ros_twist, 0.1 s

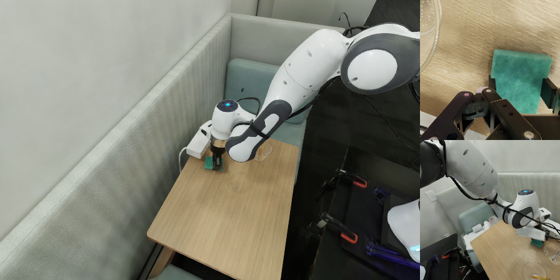R 635 6 15, 5 1 -100, -57 82 -2, 54. Camera 392 491 801, 32 -57 -76, -84 -54 5

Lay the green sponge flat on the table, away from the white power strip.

twist: {linear: {x: -0.099, y: 0.140, z: 0.053}, angular: {x: 0.01, y: 0.02, z: -0.27}}
gripper: {position: 0.014}
